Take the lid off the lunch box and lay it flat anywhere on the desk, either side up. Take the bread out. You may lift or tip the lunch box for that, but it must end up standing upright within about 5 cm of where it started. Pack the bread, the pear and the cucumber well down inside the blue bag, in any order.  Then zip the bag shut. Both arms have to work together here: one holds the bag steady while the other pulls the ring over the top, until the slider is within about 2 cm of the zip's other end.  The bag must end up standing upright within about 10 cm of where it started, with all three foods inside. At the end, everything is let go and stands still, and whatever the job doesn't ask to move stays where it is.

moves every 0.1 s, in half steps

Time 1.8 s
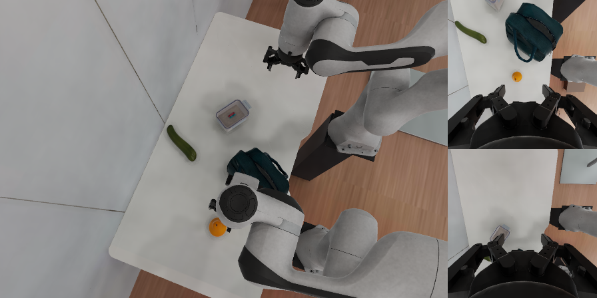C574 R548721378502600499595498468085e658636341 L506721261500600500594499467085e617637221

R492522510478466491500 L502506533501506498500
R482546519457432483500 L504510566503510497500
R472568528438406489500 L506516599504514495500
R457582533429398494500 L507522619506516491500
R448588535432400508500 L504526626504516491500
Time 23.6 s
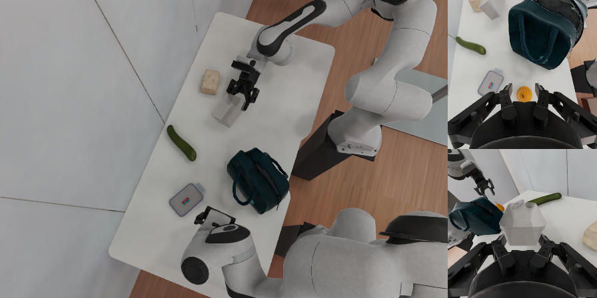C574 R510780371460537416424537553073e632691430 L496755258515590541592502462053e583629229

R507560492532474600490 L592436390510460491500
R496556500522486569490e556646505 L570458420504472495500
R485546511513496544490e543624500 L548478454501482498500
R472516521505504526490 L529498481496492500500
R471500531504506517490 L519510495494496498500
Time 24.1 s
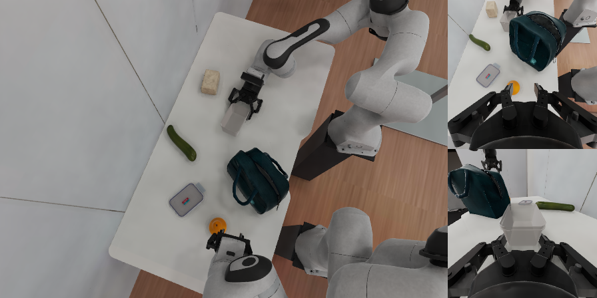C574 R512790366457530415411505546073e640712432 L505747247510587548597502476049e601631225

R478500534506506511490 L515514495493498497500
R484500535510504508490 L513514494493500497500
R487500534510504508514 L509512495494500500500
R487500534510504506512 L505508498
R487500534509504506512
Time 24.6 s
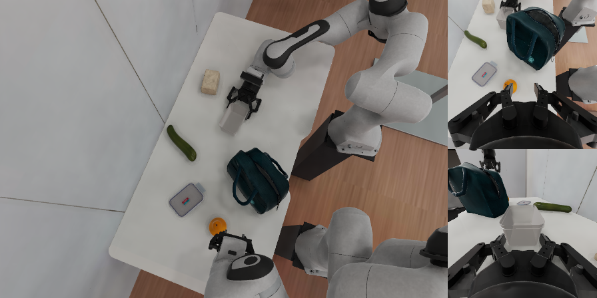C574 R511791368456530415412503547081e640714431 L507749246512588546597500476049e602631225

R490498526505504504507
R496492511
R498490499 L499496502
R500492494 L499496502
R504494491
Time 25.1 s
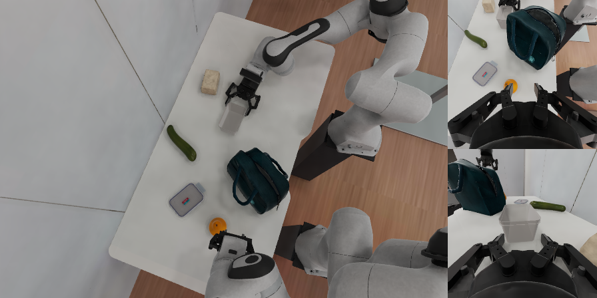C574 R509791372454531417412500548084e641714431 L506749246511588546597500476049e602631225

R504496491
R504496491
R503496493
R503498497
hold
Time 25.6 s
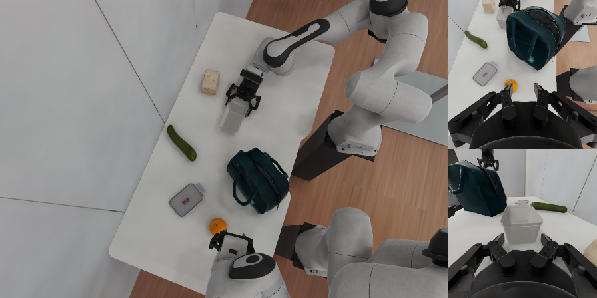C574 R510790370455531416412500548084e641714431 L507749246511588546597501476049e603631225

hold
hold
hold
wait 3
R512492524
R525484546
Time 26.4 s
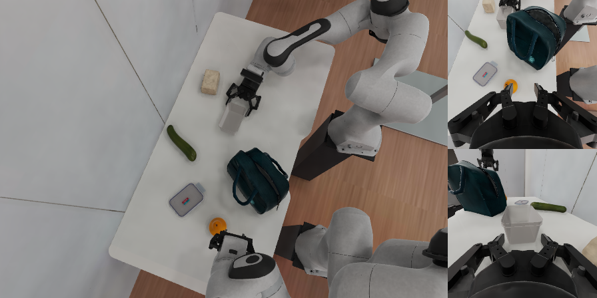C574 R510790371454530417413500549084e642713431 L507749246511588546597501476049e603631225

R536456566500500489500
R547432577499500480500e555436485
R539390549499502454500e532376485
R530360516500502434500
R518344471504502420500
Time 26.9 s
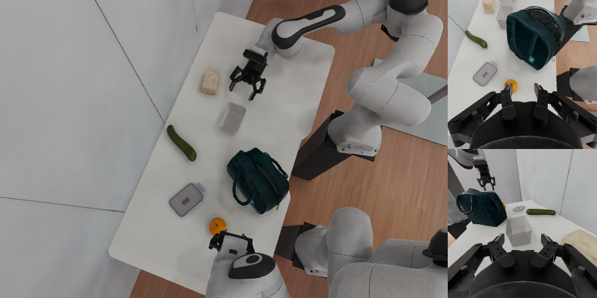C574 R513771382454531417417516553084e651705428 L507749246511588546597501476049e603631225

R511342438506502412500
R506356412510504409500
R502372402512506408500
R490400382513510406500
R478418369514512409500
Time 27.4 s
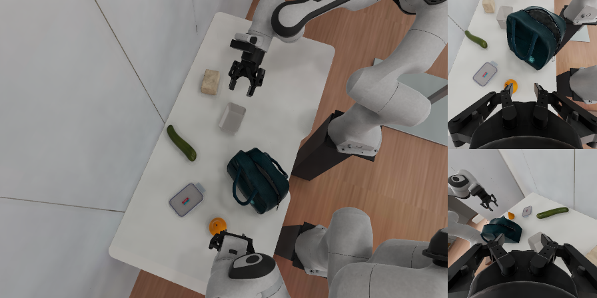C574 R511739366470549418437554556084e643673421 L507749246511588546597501476049e603631225

R466446351515516411500
R458466339516518414500
R450488332518520415500
R441500333519524417500
R435506333522526421500e332400359
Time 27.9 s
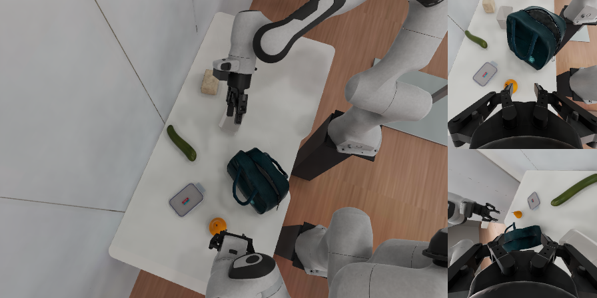C574 R505732335490563423478574563084e620652407 L507749246511588546597501476049e603631225

R433508332525526424500e335414345
R431506331527528427500
R431502331528528427500
R429494330530528430500
R430486327531530433500
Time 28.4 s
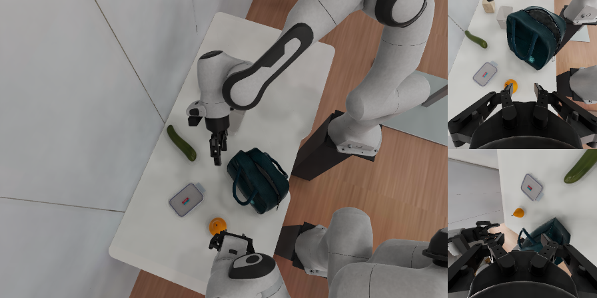C574 R495736303511573432524564573084e592645385 L507749246511588546597501476049e603631225

R432486323530532434500
R434494324529530436500
R439528339531530437500
R442558346530530434500
R454606381527530436500
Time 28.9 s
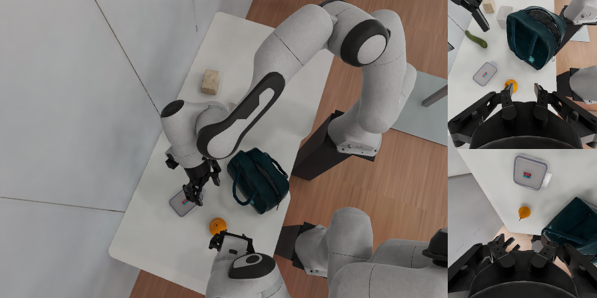C574 R486741274528579445560530574084e569654365 L507749246511588546597501476049e603631225

R463642413527530436500
R475646443522524449500
R484632459518520460500
R495606459509512476500
R506582453507508488500
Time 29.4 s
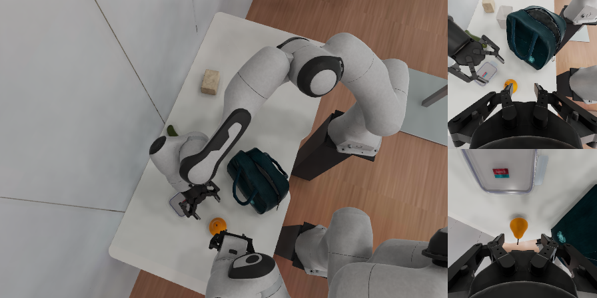C574 R486771267544575450574501567084e552675356 L507749246511588546597500476049e602631225

R502538458506502496500e487524461
R495506464e497504464
R486480469505500504500
R481466471502502505500
R482466476
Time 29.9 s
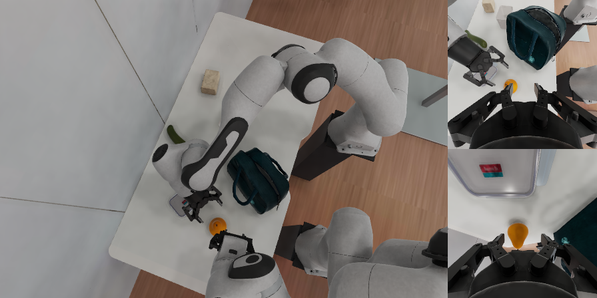C574 R487778264545574451575499567084e550679354 L507749246511588546597500476049e602631225

R485468477
R491472479
R498478484
R503486493
R504494501
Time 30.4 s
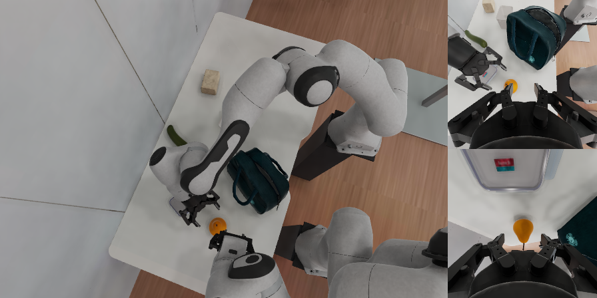C574 R485774261543576451575500566084e551678351 L506749246511588546597501476049e602631225

R504500506
R505502509
R506502507
R506500502
R504500500
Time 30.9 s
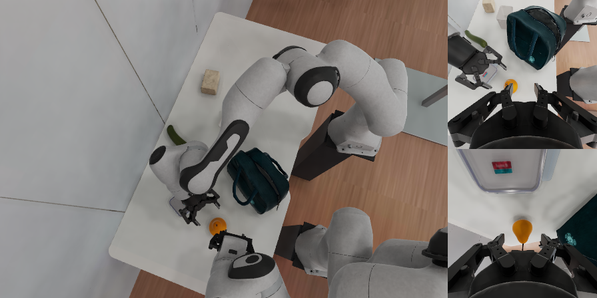C574 R485774262543576451576499565084e551677351 L506749246511588546597501476049e602631225

R504500500
hold
hold
hold
hold
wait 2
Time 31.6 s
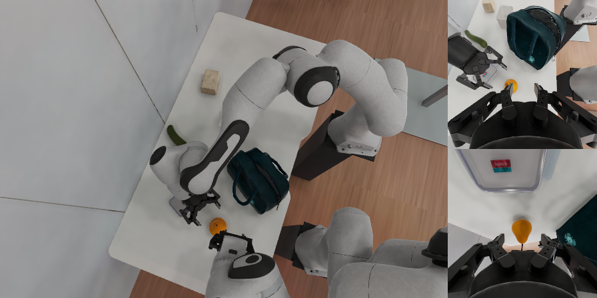C574 R486775262544576451575499566084e551677351 L506749246511588546597501476049e602631225

hold
hold
hold
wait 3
R510516487
R519530473
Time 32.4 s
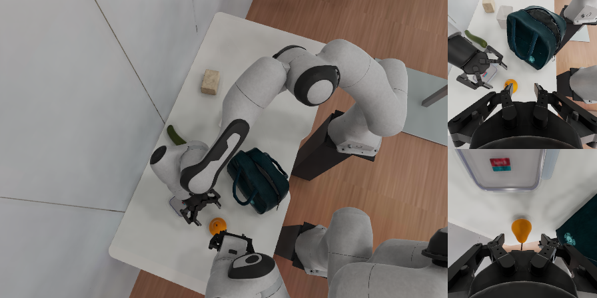C574 R486775261544575451575499566084e551677352 L506749246511588546597501476049e602631225

R528546462
R533558455
R531562454
R526564455
R518560460
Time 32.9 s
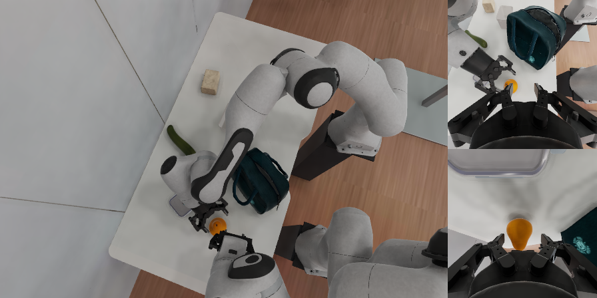C574 R494782255544575451575500567084e550678350 L506749246511588546597501476049e602631225

R513556466
R503542475
R495530485
R491522490
R488518493
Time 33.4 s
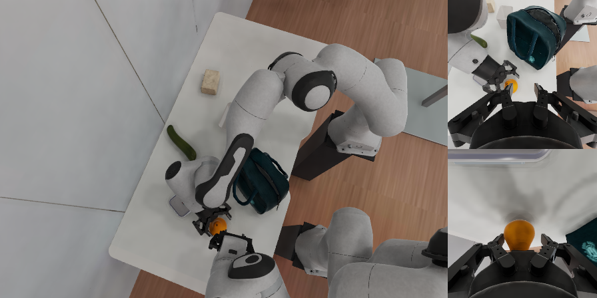C574 R496786252544575450575500566084e550680349 L506749246511588546597501476049e602631225

R488516493501502503460
R488516493501502503460
R490516494502500501460
R494514493502500501460
R494514493502500501460
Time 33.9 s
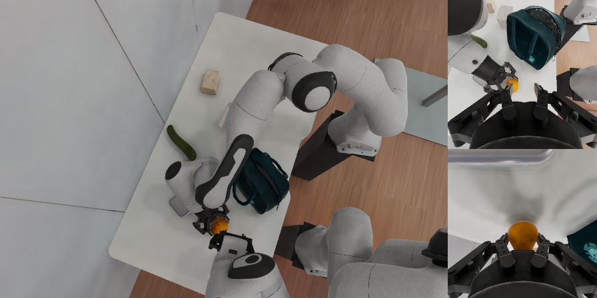C574 R495787252543575450575500566062e550680348 L506749246511588546597501476049e602631225

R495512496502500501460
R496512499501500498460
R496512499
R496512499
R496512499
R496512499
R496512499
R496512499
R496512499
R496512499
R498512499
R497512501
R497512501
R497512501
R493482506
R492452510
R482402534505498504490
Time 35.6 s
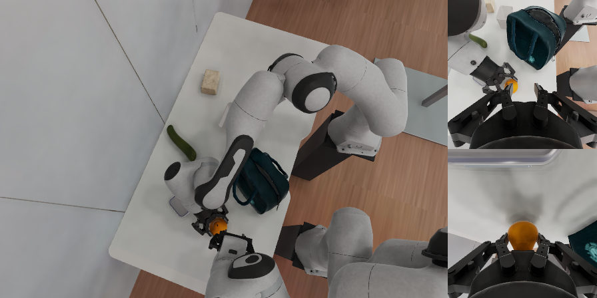C574 R494786252543576450575501566062e550679348 L507749246511588546597500476049e602631225

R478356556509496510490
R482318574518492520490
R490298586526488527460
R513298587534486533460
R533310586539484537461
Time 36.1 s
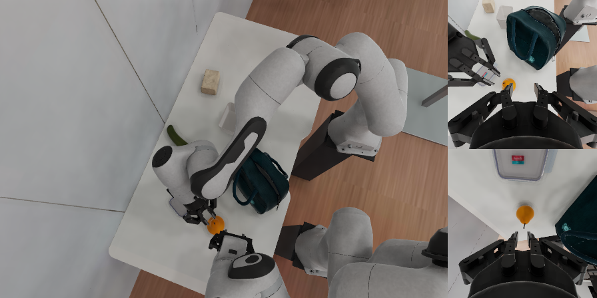C574 R486755260533584457571508570015e558664350 L507749246511588546597500476049e602631225

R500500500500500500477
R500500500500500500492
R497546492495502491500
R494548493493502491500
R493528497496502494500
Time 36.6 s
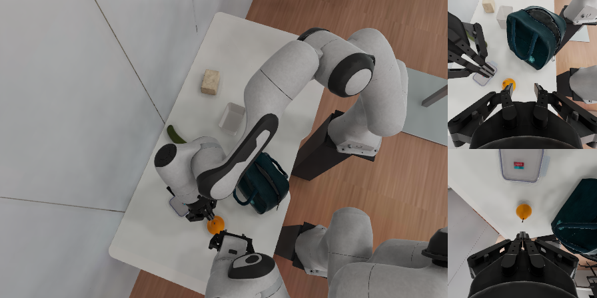C574 R487751260531586459570508571001e563658350 L507749246511588546597500476049e602631225

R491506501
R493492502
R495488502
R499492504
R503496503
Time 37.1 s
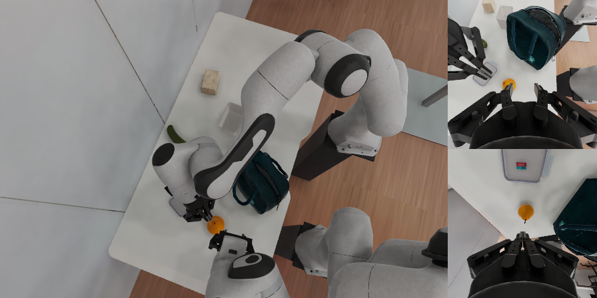C574 R486751260531585458570509570001e561660350 L507749246511588546597500476049e602631225

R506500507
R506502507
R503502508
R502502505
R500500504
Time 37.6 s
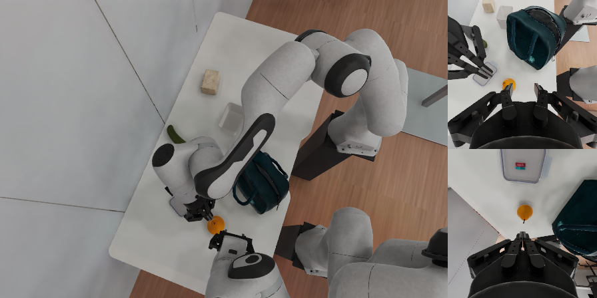C574 R486751260531586459570509571001e561660350 L507749246511588546597500476049e602631225

hold
hold
hold
R503502499
R503502499
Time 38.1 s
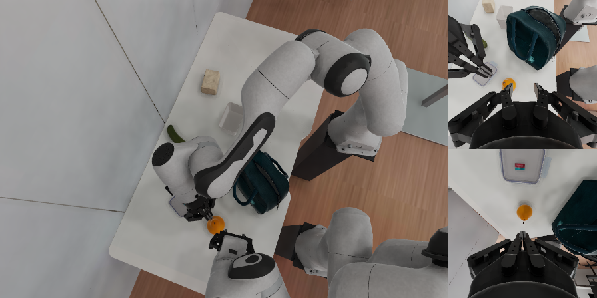C574 R486750261531586459570508571001e561660351 L507749246511588546597500476049e602631225

R495538507495504490540
R490574515491508479540
R485604516489510474540
R480620514488510471540
R479618505487510473540
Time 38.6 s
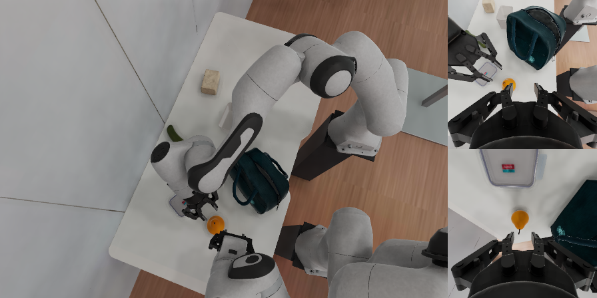C574 R486764264539581456573502568048e556668353 L507749246511588546597500476049e602631225

R480610496487508478540
R483570489491504486531
R485534488492500493518
R486506486496498500506
R487492489
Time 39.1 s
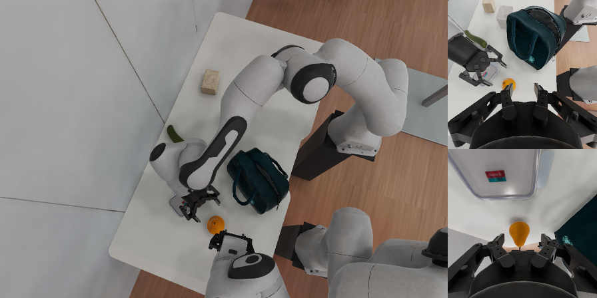C574 R485777265544575451576497565085e550680354 L507749246511588546597500476049e602631225

R489488489
R492492493
R495494496
hold
hold
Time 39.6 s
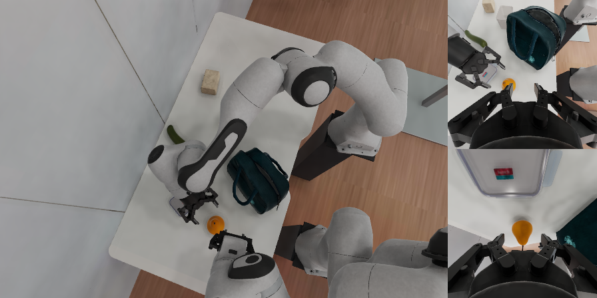C574 R484776263544576451575499566085e550680352 L507749246511588546597500476049e602631225

R502498505
R502496505
R503496503
R504498500
R504500500
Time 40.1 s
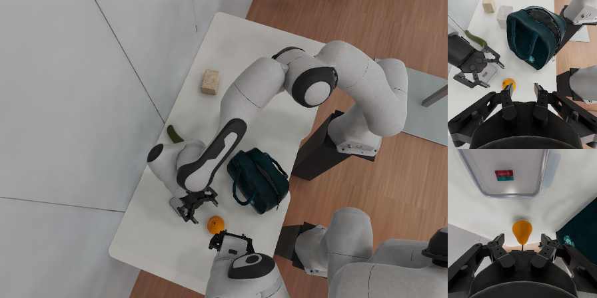C574 R483775264543576451575499566085e550679352 L507749246511588546597500476049e602631225

R504502500
R504502500
R504502500
R504502500
hold
hold
